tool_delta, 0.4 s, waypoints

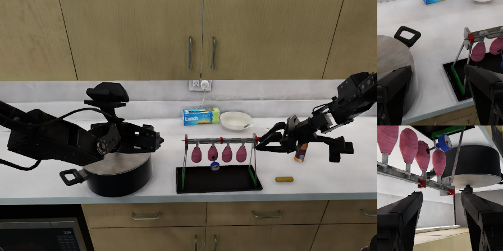R 208 365 573, -67 66 34, -46 0 -89, 39. L -117 296 512, 23 34 91, 97 0 -24, 54. Camera 591, 0 47 88, 100 0 0

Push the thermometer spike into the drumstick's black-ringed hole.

R500500500500500500501 L494498501500498500501
